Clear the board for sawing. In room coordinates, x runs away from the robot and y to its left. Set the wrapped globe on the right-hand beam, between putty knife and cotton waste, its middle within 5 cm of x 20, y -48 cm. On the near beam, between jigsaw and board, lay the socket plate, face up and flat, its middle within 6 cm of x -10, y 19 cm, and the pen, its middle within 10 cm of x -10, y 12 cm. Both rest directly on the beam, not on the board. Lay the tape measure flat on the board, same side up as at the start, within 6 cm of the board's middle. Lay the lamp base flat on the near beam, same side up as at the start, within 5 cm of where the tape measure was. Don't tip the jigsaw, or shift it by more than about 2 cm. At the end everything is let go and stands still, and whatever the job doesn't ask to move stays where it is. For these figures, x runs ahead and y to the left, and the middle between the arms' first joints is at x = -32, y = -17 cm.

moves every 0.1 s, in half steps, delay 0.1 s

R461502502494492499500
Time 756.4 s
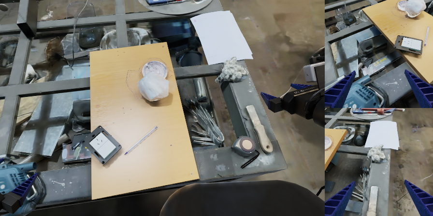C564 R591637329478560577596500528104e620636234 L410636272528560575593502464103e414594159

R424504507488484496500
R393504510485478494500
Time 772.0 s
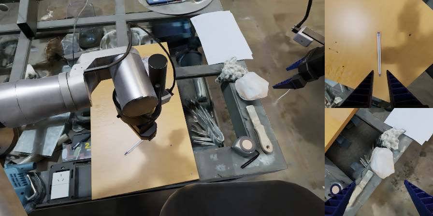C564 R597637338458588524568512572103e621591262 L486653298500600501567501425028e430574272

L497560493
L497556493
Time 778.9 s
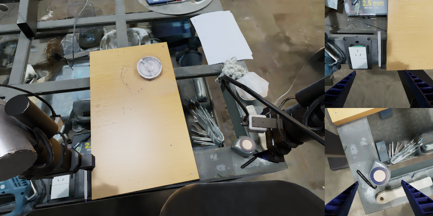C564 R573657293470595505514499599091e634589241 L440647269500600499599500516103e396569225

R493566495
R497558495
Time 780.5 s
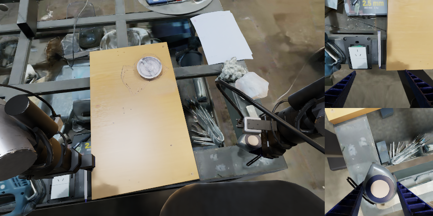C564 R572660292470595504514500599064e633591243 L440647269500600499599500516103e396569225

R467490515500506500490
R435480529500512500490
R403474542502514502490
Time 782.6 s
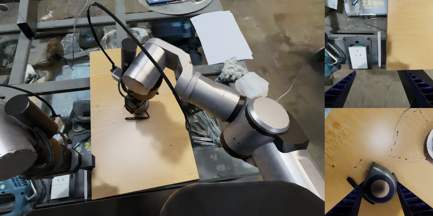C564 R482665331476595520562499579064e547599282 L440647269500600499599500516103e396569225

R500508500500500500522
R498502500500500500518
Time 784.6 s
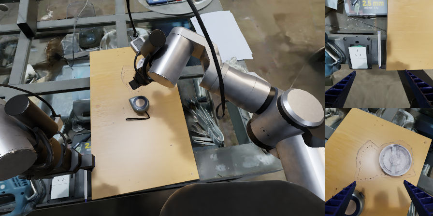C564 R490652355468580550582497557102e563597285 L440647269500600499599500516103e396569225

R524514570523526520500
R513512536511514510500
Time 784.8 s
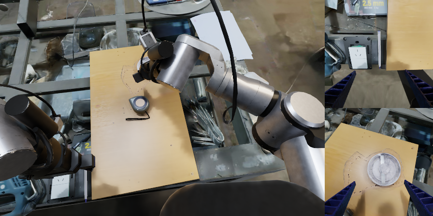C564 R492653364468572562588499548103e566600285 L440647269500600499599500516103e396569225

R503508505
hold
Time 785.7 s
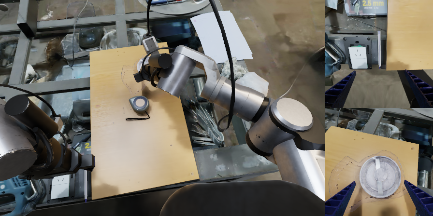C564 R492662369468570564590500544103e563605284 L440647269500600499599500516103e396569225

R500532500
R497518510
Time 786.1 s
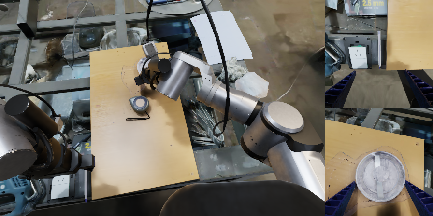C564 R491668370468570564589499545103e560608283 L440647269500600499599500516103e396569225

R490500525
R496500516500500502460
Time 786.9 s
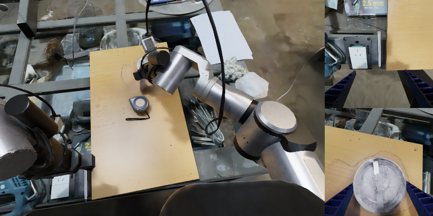C564 R491664373469570565590500543100e557606283 L440647269500600499599500516103e396569225

R504438476
R502462488
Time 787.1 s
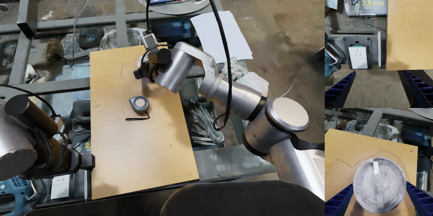C564 R492657370469570565590500544100e562603284 L440647269500600499599500516103e396569225

R497486495
hold
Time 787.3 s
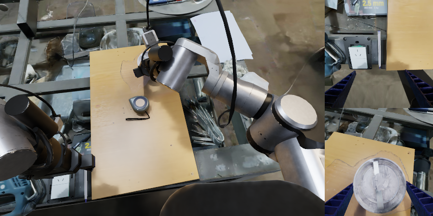C564 R492655369468569565590500544100e563602285 L440647269500600499599500516103e396569225

hold
hold
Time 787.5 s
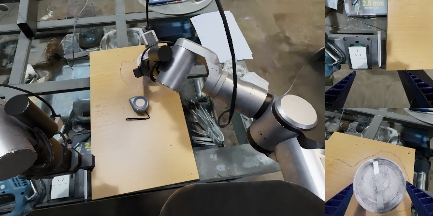C564 R492655369468569565590500544100e564602285 L440647269500600499599500516103e396569225

hold
R526500472498490500490
R555500443498480500490
R578504423500474500490
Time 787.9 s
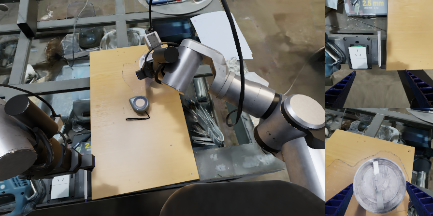C564 R496655366465570563588500548100e571602284 L440647269500600499599500516103e396569225

R579502405500468500490
R584502399500466500490
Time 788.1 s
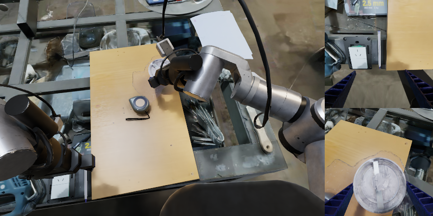C564 R505655357459570559582500557100e586603282 L440647269500600499599500516103e396569225

R583498401502466502490
R585500403500468502490e620496425
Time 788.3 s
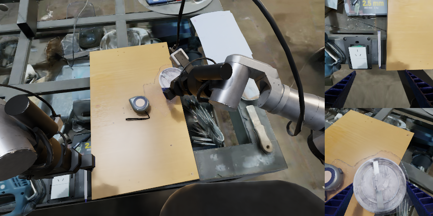C564 R514655347452570553574500567100e601603277 L440647269500600499599500516103e396569225

R587500404500468500490e607488417
R587500406500470500490
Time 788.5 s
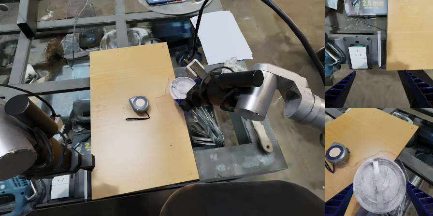C564 R524655337446570547565500576100e614601268 L440647269500600499599500516103e396569225

R589500406500470500490
R589500406500470502490
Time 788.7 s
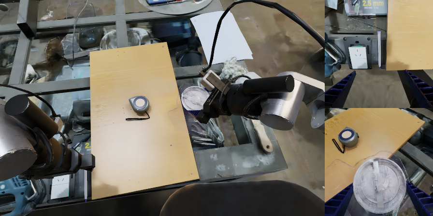C564 R533655326441570540556500583100e624597259 L440647269500600499599500516103e396569225

R592500409500472502490
R594502409500472500490
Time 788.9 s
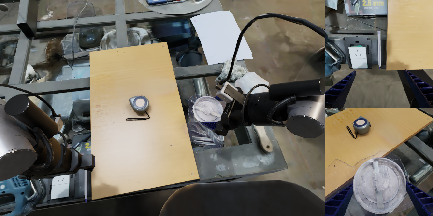C564 R542655316436569532545500589100e631591248 L440647269500600499599500516103e396569225

R592502411500472500490
R594506409498472500490
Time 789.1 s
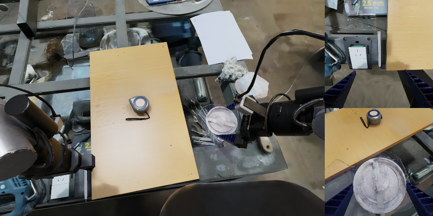C564 R554655304431569523532500595100e635583236 L440647269500600499599500516103e396569225

R599510405498472498490
R587538416500478500490e521644396
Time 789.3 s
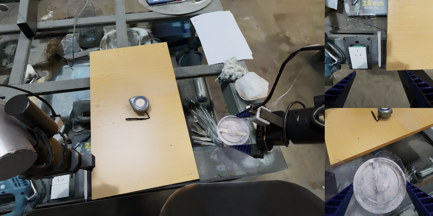C564 R558656299430569518526500597100e636583232 L440647269500600499599500516103e396569225

R592564425502486500490e505700383
R584574454e488678403
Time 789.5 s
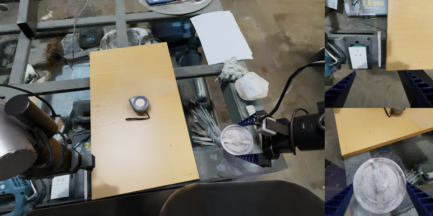C564 R563659291429569511516500599100e637594225 L440647269500600499599500516103e396569225

R544564486500508500490e475616450
R506538503
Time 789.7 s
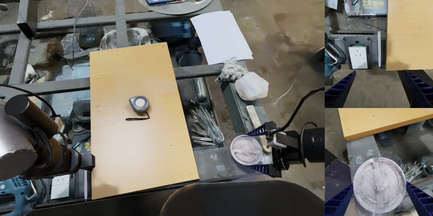C564 R570668287429570512517500599100e636611216 L440647269500600499599500516103e396569225

R497526504
R500516502500500500514
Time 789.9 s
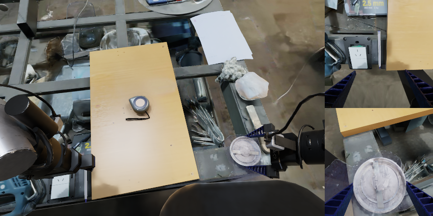C564 R571671287429570513518500598100e634617215 L440647269500600499599500516103e396569225

R500506502500500500505e486532500
Re490524499
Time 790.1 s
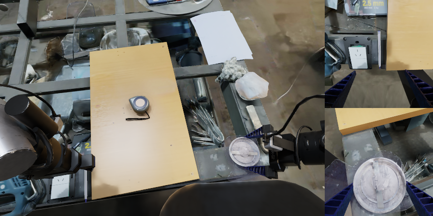C564 R571673287429570512517500598101e633620215 L440647269500600499599500516103e396569225

hold
hold
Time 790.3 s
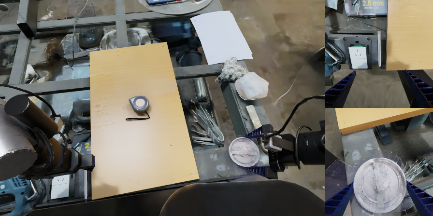C564 R571673287429570512517500599103e632622215 L440647269500600499599500516103e396569225

hold
hold
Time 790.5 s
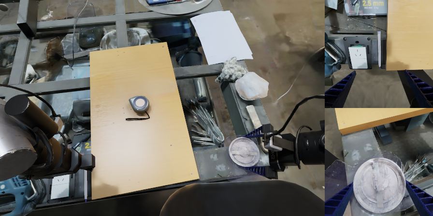C564 R571672287429570512517500598103e632622215 L440647269500600499599500516103e396569225

R517476496
R535452493
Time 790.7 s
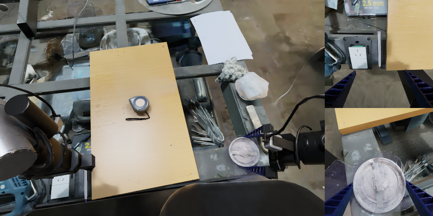C564 R571671287429570512517500598103e632621215 L440647269500600499599500516103e396569225

R537428495498500484500e512468512
R531414496495500467500e519446537
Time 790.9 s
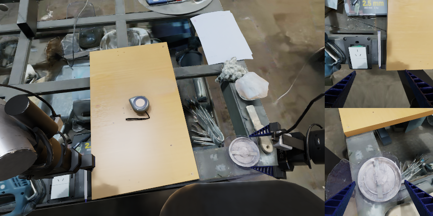C564 R575666286431571512518501598103e634618215 L440647269500600499599500516103e396569225

R516414500499498467500
R512430500498498471500
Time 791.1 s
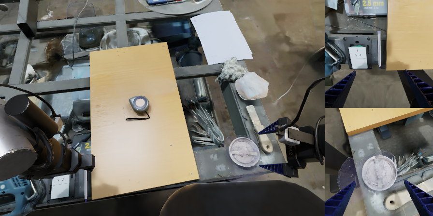C564 R578656286440579511519501598103e636612219 L440647269500600499599500516103e396569225

R506464499498498484500
R500490500
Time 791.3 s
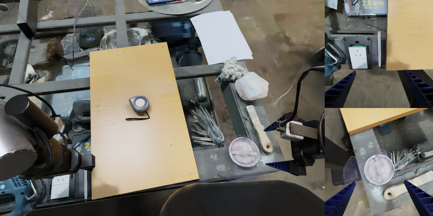C564 R579650286447584510518500598103e637606222 L440647269500600499599500516103e396569225

R501502496
hold
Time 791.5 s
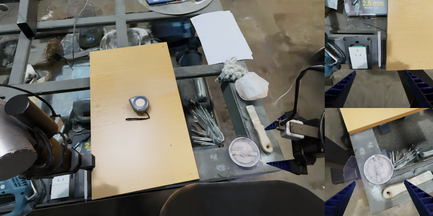C564 R579650286448585510518500598103e637605223 L440647269500600499599500516103e396569225

hold
hold
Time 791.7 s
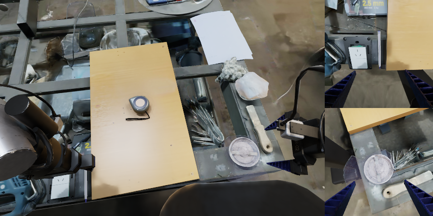C564 R579650286448585510518500598103e637605223 L440647269500600499599500516103e396569225

hold
hold
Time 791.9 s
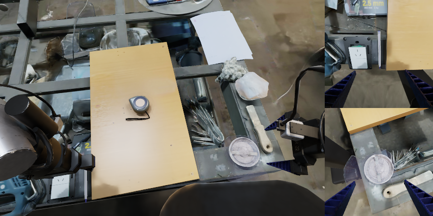C564 R579650286448585510518500598103e637605223 L440647269500600499599500516103e396569225

hold
hold
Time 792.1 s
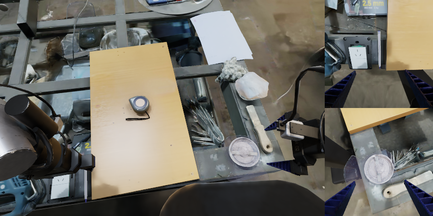C564 R579650286448585510518500598103e637605223 L440647269500600499599500516103e396569225

hold
hold
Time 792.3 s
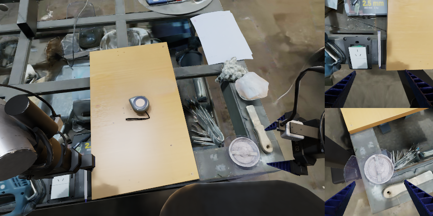C564 R579650286448585510518500598103e637605223 L440647269500600499599500516103e396569225

hold
hold
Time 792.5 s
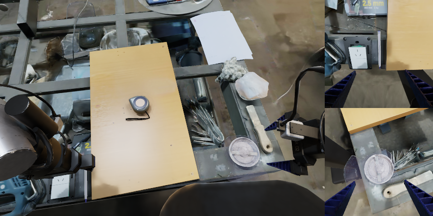C564 R579650286448585510518500598103e637605223 L440647269500600499599500516103e396569225

done
